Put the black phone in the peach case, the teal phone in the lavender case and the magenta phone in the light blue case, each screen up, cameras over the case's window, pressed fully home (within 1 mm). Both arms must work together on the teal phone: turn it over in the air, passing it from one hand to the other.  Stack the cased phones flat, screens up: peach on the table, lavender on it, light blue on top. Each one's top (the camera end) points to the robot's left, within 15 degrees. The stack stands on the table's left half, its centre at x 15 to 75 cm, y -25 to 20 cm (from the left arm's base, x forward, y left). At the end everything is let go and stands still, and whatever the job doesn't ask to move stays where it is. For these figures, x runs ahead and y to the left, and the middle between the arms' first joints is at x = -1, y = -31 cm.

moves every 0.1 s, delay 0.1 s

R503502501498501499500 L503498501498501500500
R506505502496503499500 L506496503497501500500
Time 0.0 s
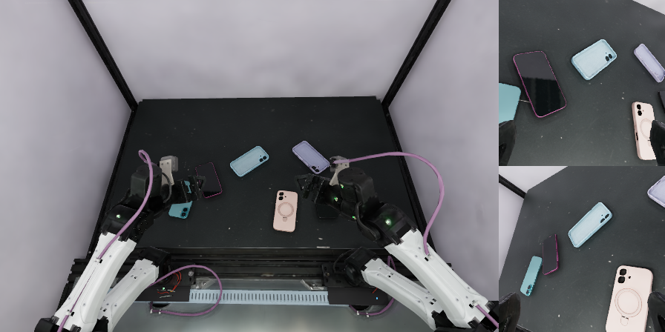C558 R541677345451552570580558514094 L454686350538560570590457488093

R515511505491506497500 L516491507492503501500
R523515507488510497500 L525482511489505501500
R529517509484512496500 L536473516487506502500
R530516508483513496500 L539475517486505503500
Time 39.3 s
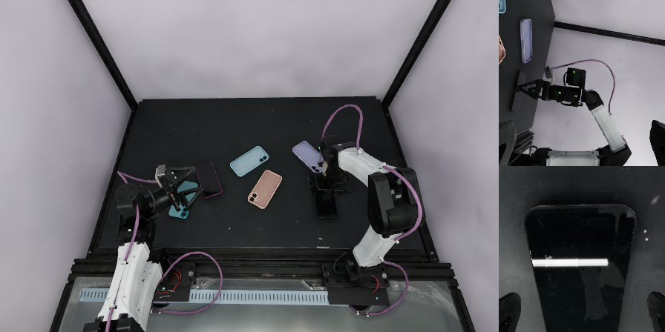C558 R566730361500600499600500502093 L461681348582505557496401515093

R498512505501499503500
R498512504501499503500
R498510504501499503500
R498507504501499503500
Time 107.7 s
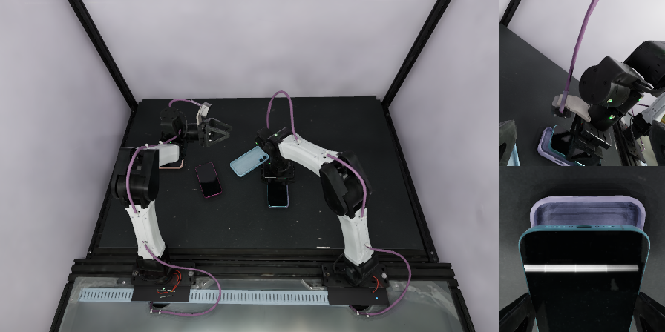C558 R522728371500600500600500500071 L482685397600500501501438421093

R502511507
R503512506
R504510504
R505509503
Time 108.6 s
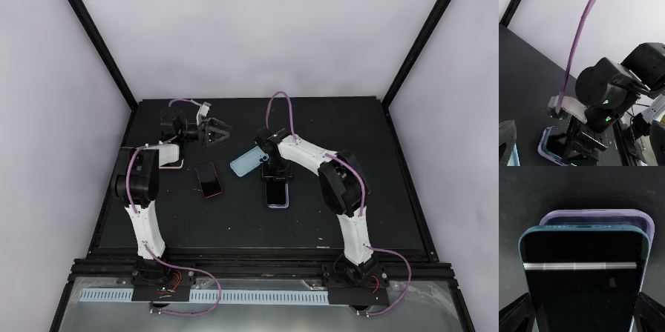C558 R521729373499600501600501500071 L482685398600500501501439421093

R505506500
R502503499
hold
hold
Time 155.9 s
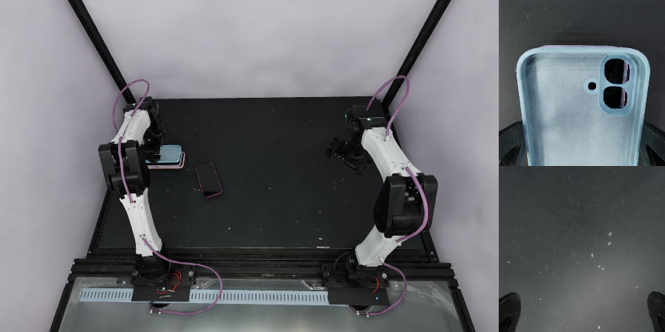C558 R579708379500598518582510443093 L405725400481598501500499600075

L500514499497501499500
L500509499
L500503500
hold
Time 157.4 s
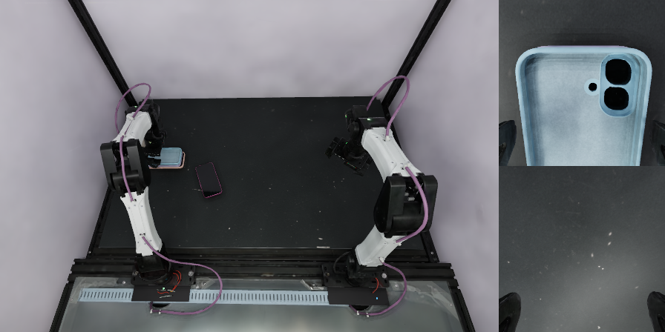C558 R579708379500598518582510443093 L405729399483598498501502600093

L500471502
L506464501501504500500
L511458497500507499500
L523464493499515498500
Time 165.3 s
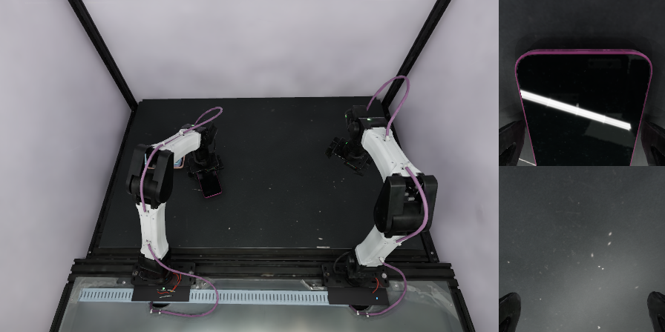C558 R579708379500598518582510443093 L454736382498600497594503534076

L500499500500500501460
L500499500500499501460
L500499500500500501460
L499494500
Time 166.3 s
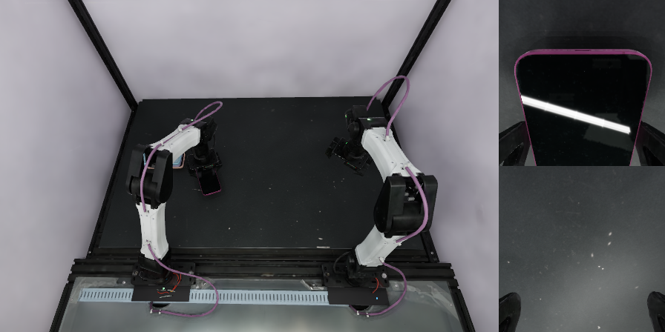C558 R579708379500598518582510443093 L454731382497600494594505533071

L480454505502524499490
L475465505502527499490
L475472506502530499490
L477475509504532499490
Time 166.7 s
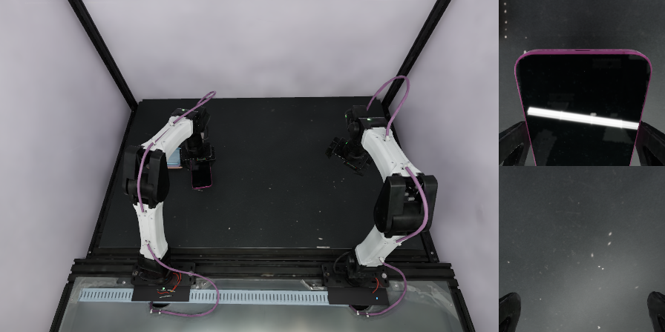C558 R579708379500598518582510443093 L449722384497600493599504513071

L478476511504533499490
L478477512505533499490
L477477514505533499490
L477480513504533500490
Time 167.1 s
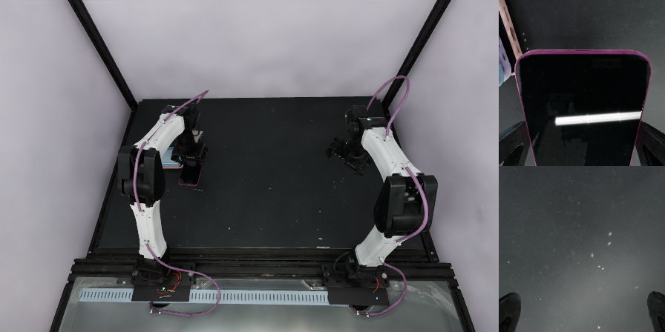C558 R579708379500598518582510443093 L443720386497600494599502489071

L476481513504533500490
L477483513503533500490
L476486512503533501490
L476488512502533501490
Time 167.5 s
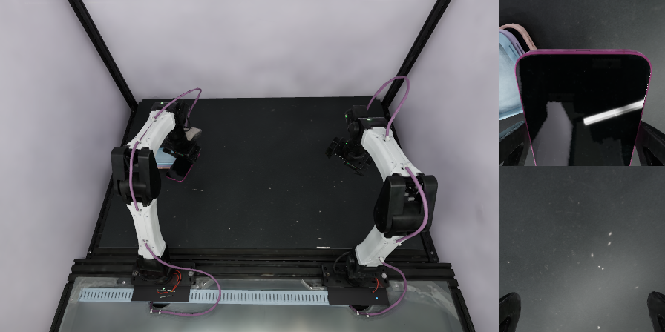C558 R579708379500598518582510443093 L437717390498600497592501461071

L476489511502533501490
L476489512502533501490
L475489513502533501490
L475488512502533501490
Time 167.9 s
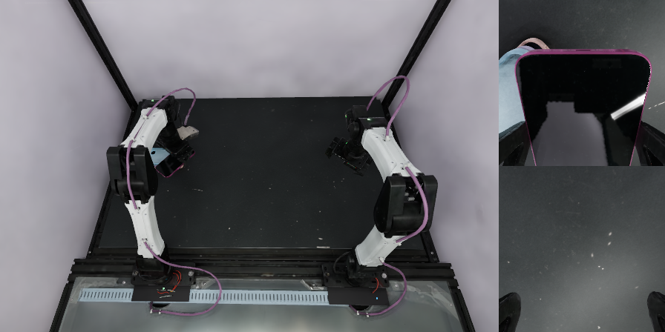C558 R579708379500598518582510443093 L429717393499600498575500434071

L476488512502533501490
L476488511502533501490
L476488511501534501490
L476489511501534501490
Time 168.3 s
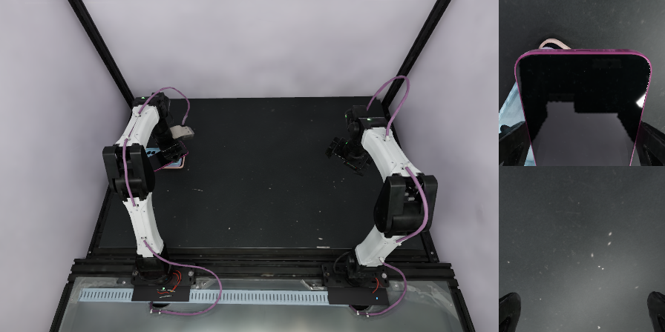C558 R579708379500598518582510443093 L423716397499600500553500415071

L475489510501533501490
L475489509501533501490
L476488508501533501490
L483489506501525501490
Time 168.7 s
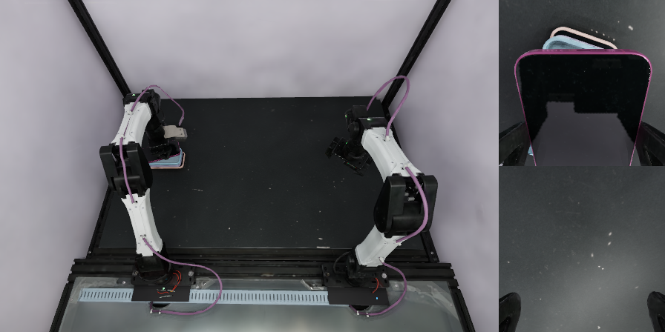C558 R579708379500598518582510443093 L416715400500600500527500404071

L487495504501520501490
L491499502501516501490
L491502503501514501490
L490503504501512501490
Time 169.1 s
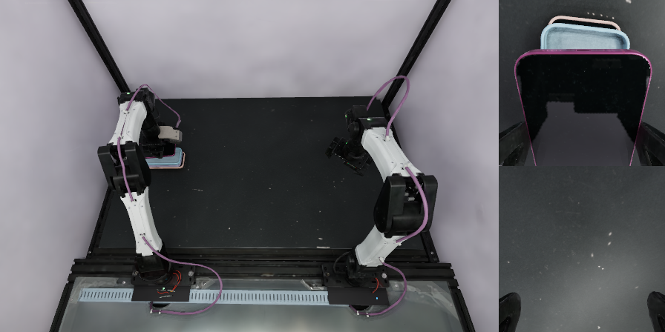C558 R579708379500598518582510443093 L413715401500600500509500400071

L492506504501508501490
L494507503501505501490
L496507503502503501490
L496508501
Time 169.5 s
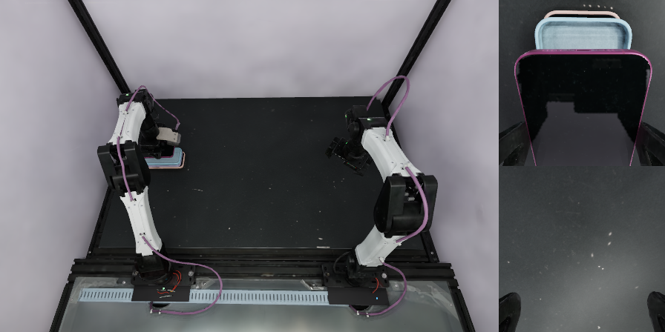C558 R579708379500598518582510443093 L411717402500600500500500400071

L497504501
L497499502
L496495503
L496495502
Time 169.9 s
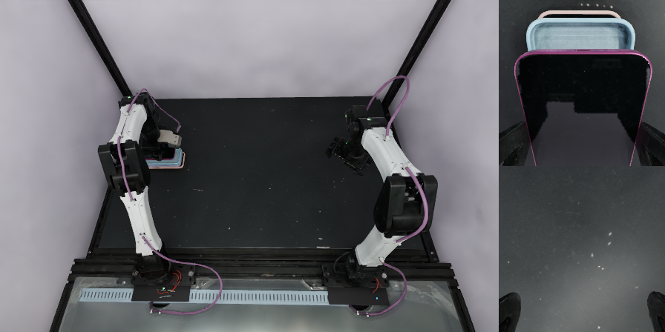C558 R579708379500598518582510443093 L412720402500600500499500400071

L497495501
L497495501
L497495500
L498495500
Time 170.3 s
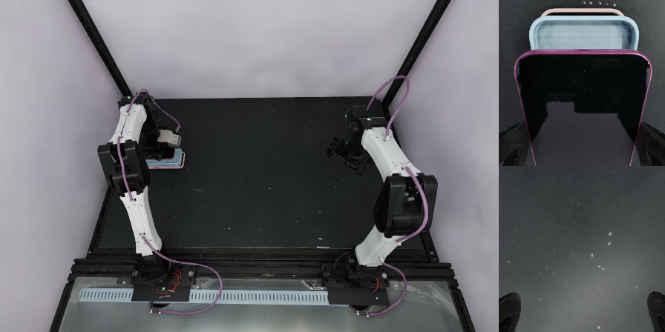C558 R579708379500598518582510443093 L411720402500600501499501400071

L499495500
L500495500
L500495500
L500496500
L500496500
L500496500
L500496500
L500496500
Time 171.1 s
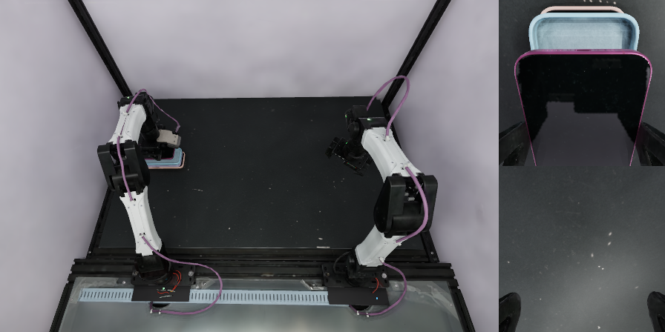C558 R579708379500598518582510443093 L411720402500600501499501400071

L500497500
hold
hold
hold
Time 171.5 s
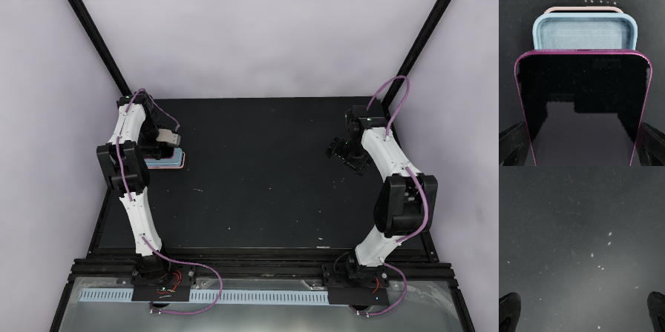C558 R579708379500598518582510443093 L411719402500600502499502400071

hold
L503503500
L505506500
L508510500
L509510502500500499490
L509509503
L510506505
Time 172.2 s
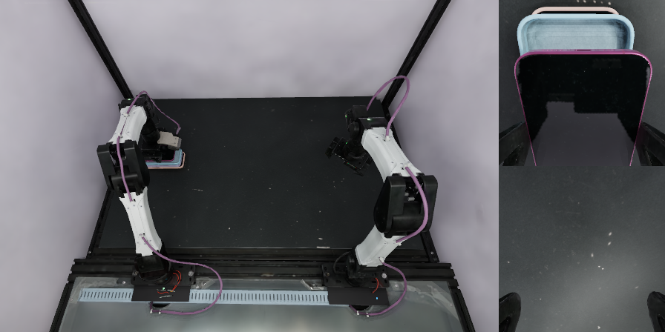C558 R579708379500598518582510443093 L411722401500600500499500400071

L510508503
L510509503
L508509503
L507506504
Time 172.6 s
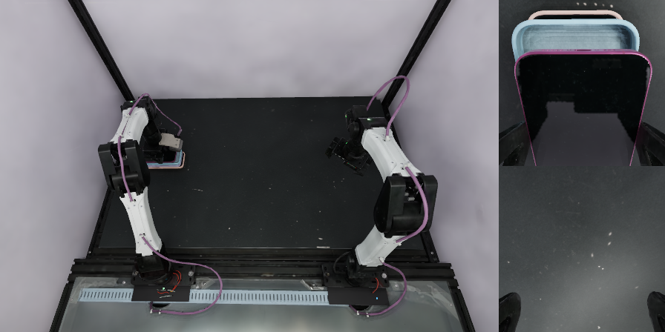C558 R579708379500598518582510443093 L412724401500600500498500400071

L506505504
L507503504
L507502503
L507502502
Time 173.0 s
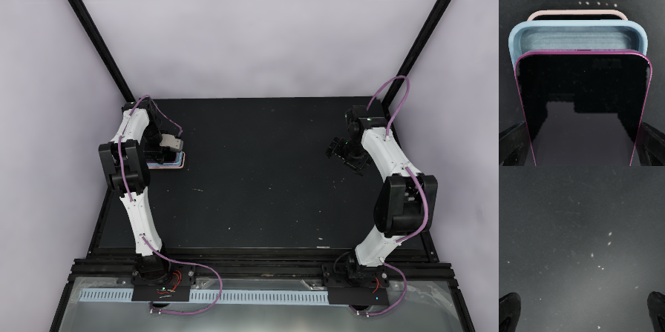C558 R579708379500598518582510443093 L412725401500600501498501400071

L507502502
L507502502
L507501502
L506501501
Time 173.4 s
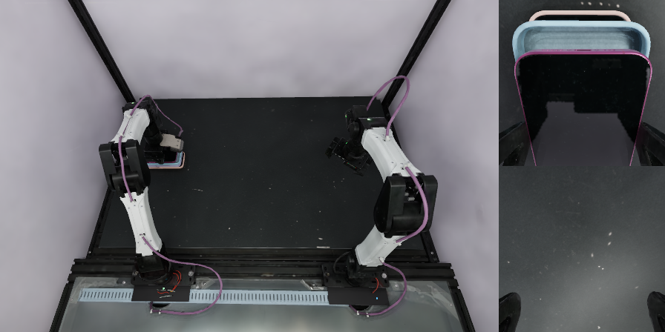C558 R579708379500598518582510443093 L412726402499600501499501400071

L505501500
L502501499
hold
hold
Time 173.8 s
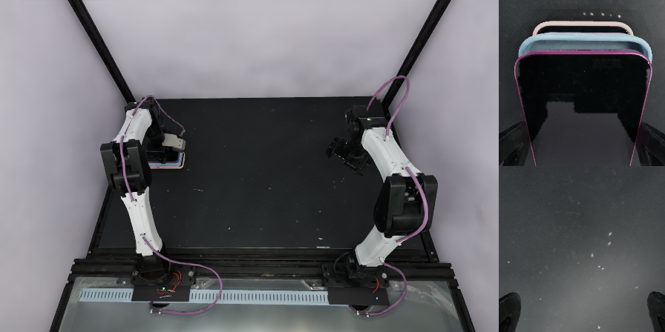C558 R579708379500598518582510443093 L414726402499600501499501400071

hold
hold
hold
hold
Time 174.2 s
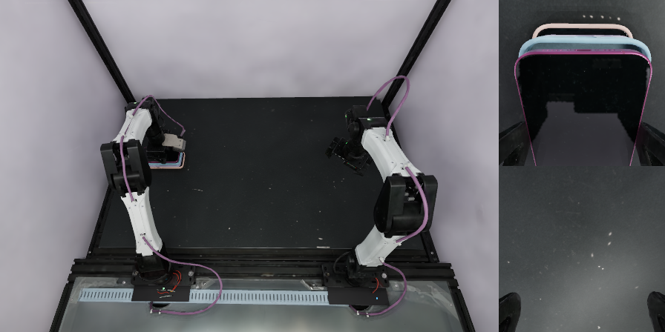C558 R579708379500598518582510443093 L414726402500600501499501400071

hold
L498500500
hold
L498501500
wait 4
L499500500500500500516
L499500500500500500516
L499501500499500500515
hold
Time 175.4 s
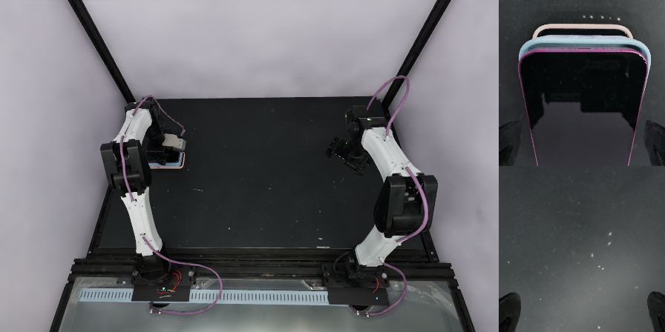C558 R579708379500598518582510443093 L414726402500600501499501400085

hold
hold
hold
L500493500
L500486501
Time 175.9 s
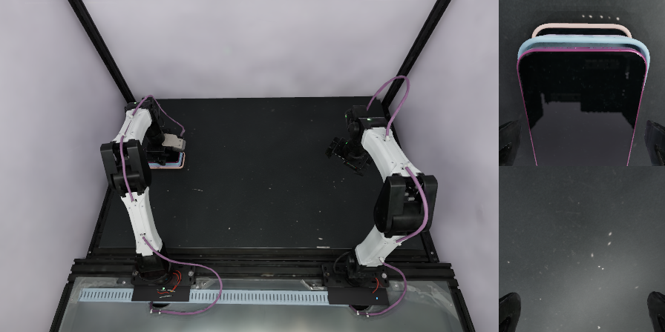C558 R579708379500598518582510443093 L414726402500600501499501400085

L500483501
L500485499
L497494496
L494500495
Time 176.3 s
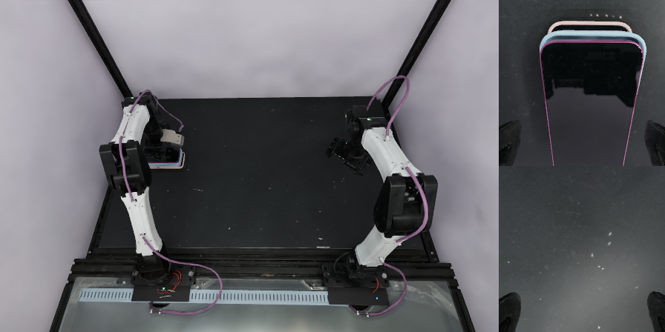C558 R579708379500598518582510443093 L414720403500600503499503400085

L493504496
L492505498499501500460
L493505499499501500460
L493506500499502500460
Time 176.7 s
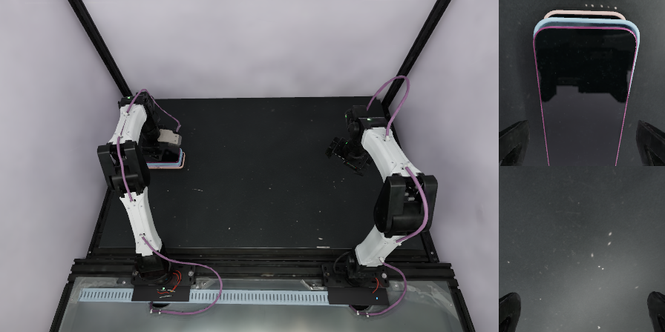C558 R579708379500598518582510443093 L411719402500600502500502400060

L494506500499502500481
L496506500499502500486
L499506501
L500506501
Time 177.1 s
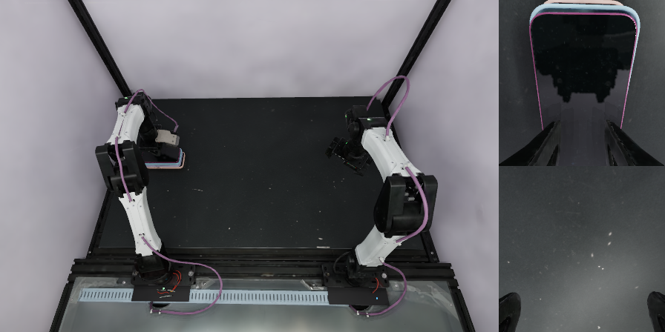C558 R579708379500598518582510443093 L410719402500600502500502400029

L500506501
L500506501
L501506501
L500506501
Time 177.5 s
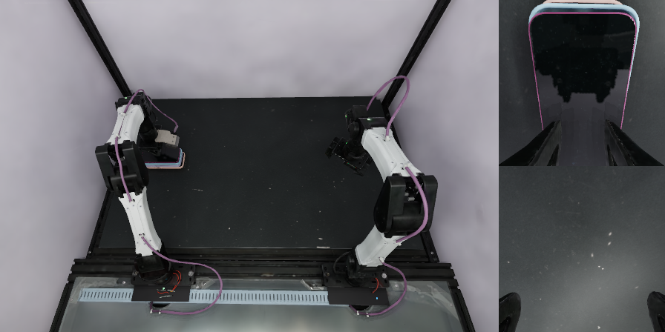C558 R579708379500598518582510443093 L409719402500600502499502400029

L500506501
L500505501
L500503501
hold
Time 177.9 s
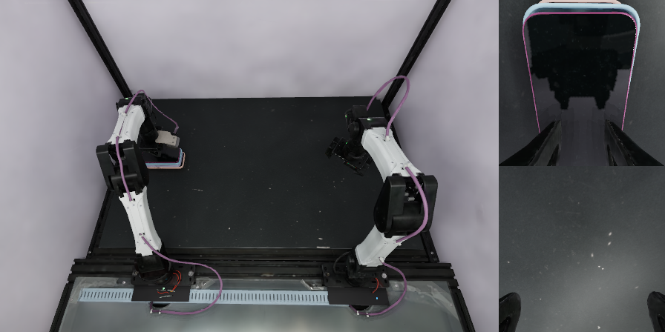C558 R579708379500598518582510443093 L410721401500600500499500400029

L500499502
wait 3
L501503501
L502510501
L502515501
L501520498
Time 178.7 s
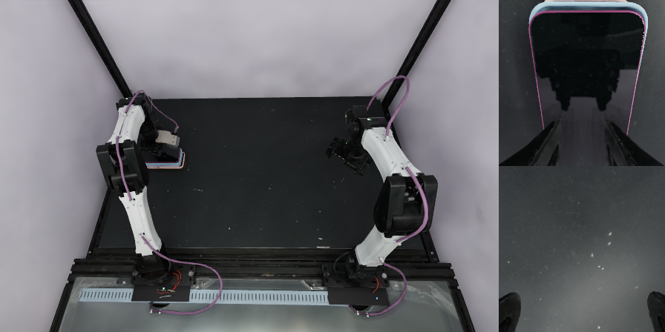C558 R579708379500598518582510443093 L409721402500600502499502400029

L501524495
L501526494
L502532490495500499500
L502536487493500499500
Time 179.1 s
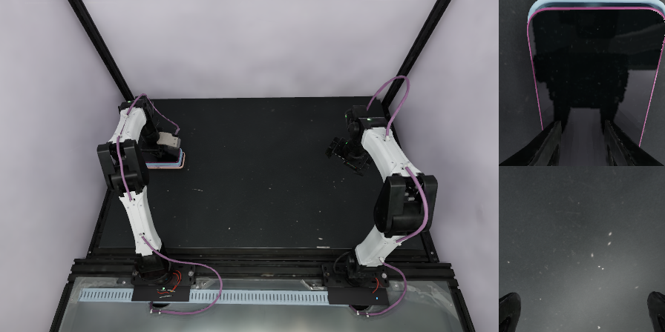C558 R579708379500598518582510443093 L409725403500600503499503400029

L503541483490500499500
L503542483490500498500
L503546481488499498500
L503549479487499498500
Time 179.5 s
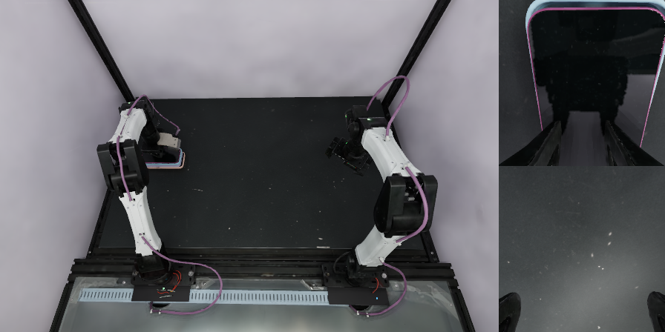C558 R579708379500598518582510443093 L409726403500600504499504400029

L504552477486500498500
L504554476485500498500
L504556475484499498500
L504558473483499497500
L504560472483499497500
L504560472483499497500
L505559472483500497500
L505558473483500497500
L505557473483500497500
L505557473483500497500
L505556473483500497500
L505556473483500497500
L505555473483500497500
L500500500500500500500
hold
L500501499
L501502499
L501502499
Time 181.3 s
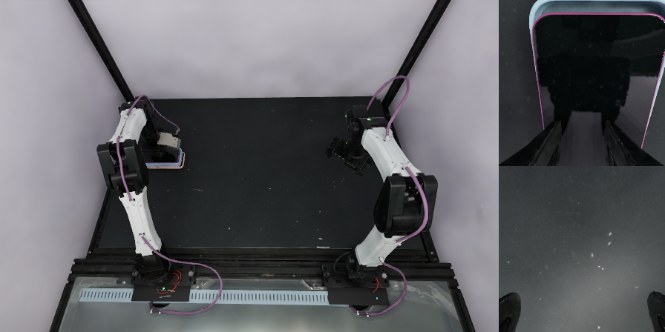C558 R579708379500598518582510443093 L409725404499600504498504400029

L501502499
L500502498
L500502498
L500502499
L500502499
L501502499
L500502499
L500502499
L500502499
L501502499
L501502499
L500502499
L500502499
L500502499
L500502499
L500502499
L500502499
hold
L500502499
L501509495497500499500
L502517491494500499500
L502518491494500499500
L505517491494500498500
L507517491494500497500
L511516490494501497500
L513515490494501496500
L516515490494501495500
L518514490493501494500
L521514490493501493500
L524513489493502493500
L524513489494502493500
L527512489494502492500
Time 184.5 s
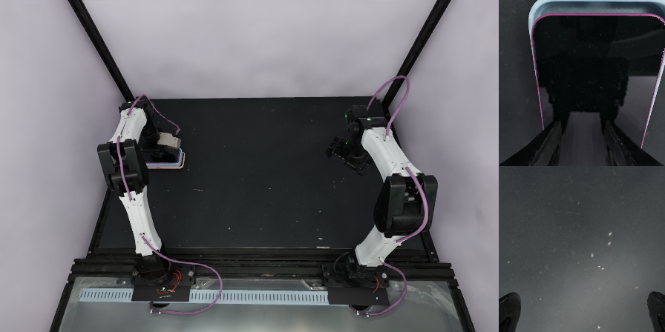C558 R579708379500598518582510443093 L409725404500600504498504400029

L529511489494502491500
L527511489494502491500
L525511490494501492500
L521511490494501493500
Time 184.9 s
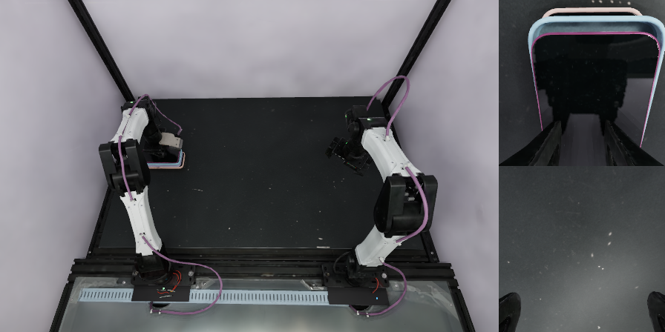C558 R579708379500598518582510443093 L412726404501600503497503400029

L519510491495500493500
L518510491495500494500
L518510491495500494500
L518510491495500494500
L518510491495500494500
L518510491495500494500
L500500500500500500500
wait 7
L501496500
L501491500
L501488500500500500540
L501484500500500500540
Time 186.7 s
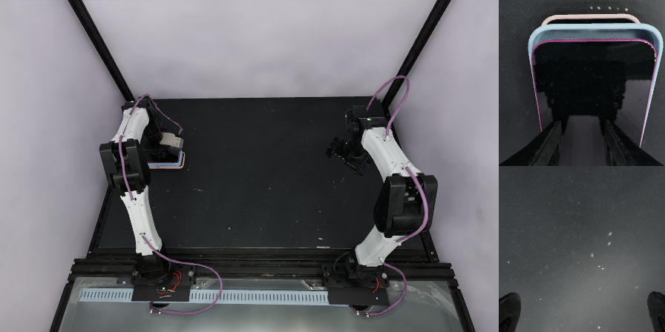C558 R579708379500598518582510443093 L412726404502600502497502400035

L500484499500500498540
L499485498501500497526
L496486498501500492521
L495488497501500487509
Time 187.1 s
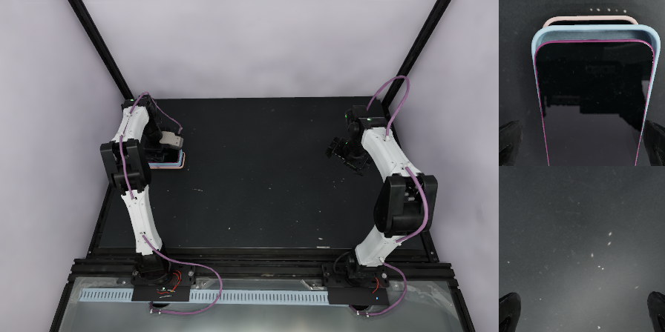C558 R579708379500598518582510443093 L412725404503600501497501400084

L489488497501499482500
L487488496501499479500
L490487496501500478500
L495487495501501477500
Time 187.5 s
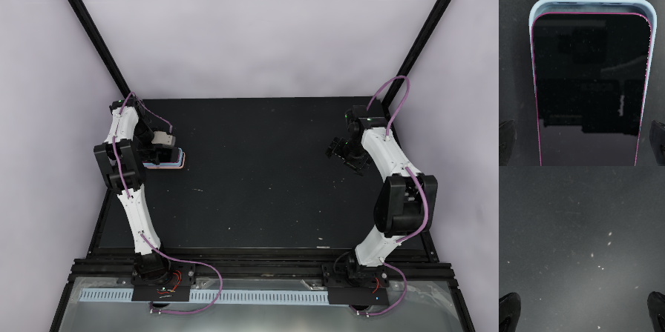C558 R579708379500598518582510443093 L408725403518598500499500400092

L501486495501502480500
L504485495501502483500
L506485496501502489500
L507486498502502493500
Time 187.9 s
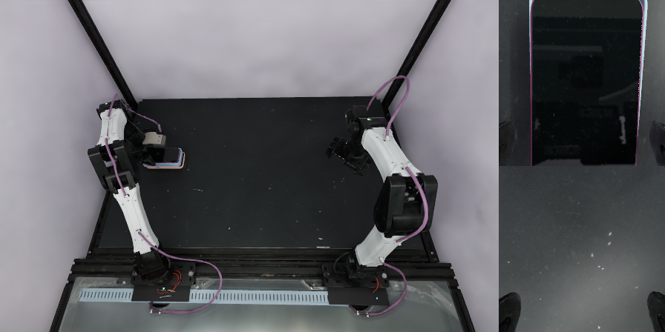C558 R579708379500598518582510443093 L405726402534594499500499400092

L507489498502501495500
L505492499503501497500
L504494499502500497500
L504497499502500498500
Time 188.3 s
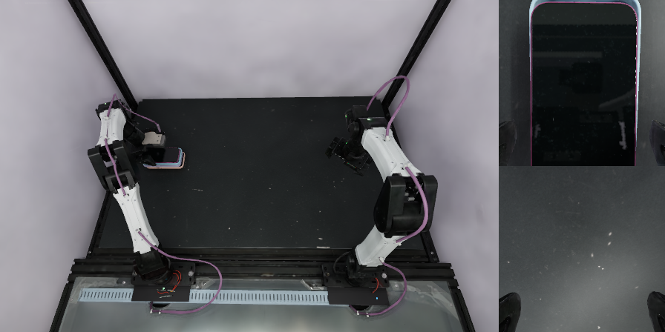C558 R579708379500598518582510443093 L405726402537593499499499400092

L503498499502500498500
L503498499502500498500
L503496500502500498500
L503494500503500498500
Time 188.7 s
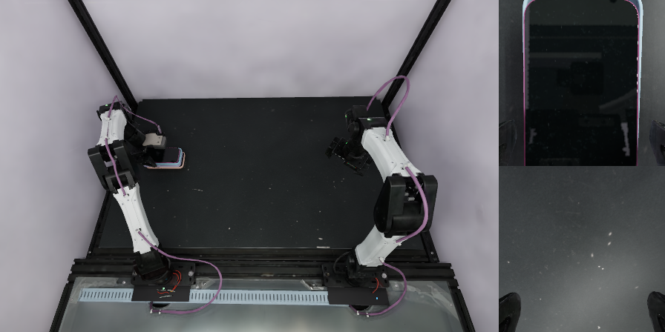C558 R579708379500598518582510443093 L406728402537593498498498400092

L503494500502500498500
L503493499502500498500
L503492500502500498500
L503492500
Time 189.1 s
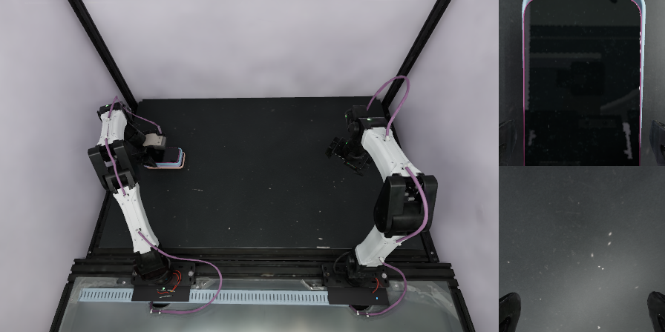C558 R579708379500598518582510443093 L406728402537593498498499400092

L502492500
L501492500
L500492500
L499492500
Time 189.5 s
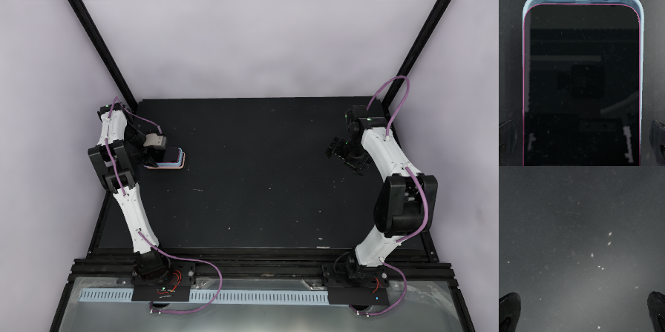C558 R579708379500598518582510443093 L407728402539592498498499400092

L499492500
L499492500
L499493500
L499495499
hold
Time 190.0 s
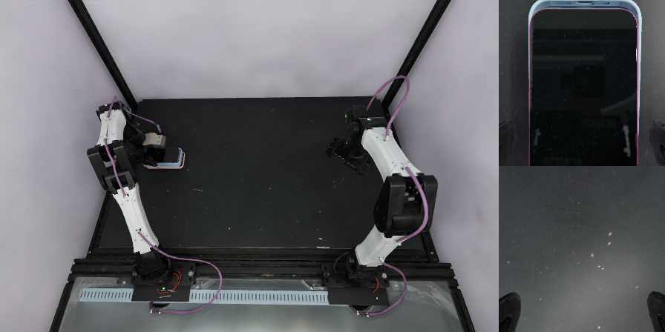C558 R579708379500598518582510443093 L407726402539592500498501400092

L500501499
L500503499
L500503499
L500502499
L500502499
L500502499
L500502499
L500502499
L500502499
L500502500
L500502500
L500502500500500500460
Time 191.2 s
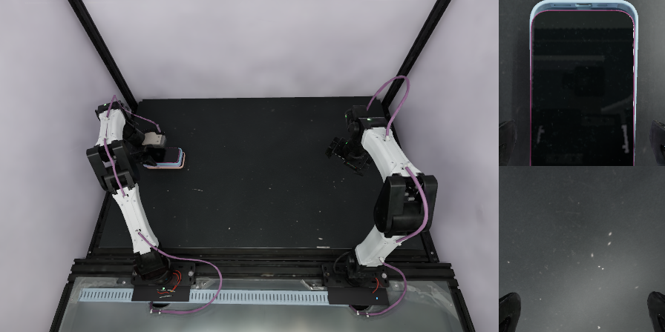C558 R579708379500598518582510443093 L406726402539592500498501400092

L500502500500500500460
L500502500500500500460
L500502500500500500460
L500502500500500500460
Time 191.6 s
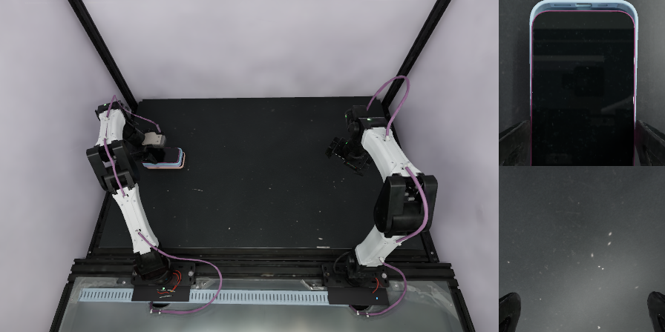C558 R579708379500598518582510443093 L406726402539592500498501400071

L500502500500500500460
L500502500
L500502500
hold
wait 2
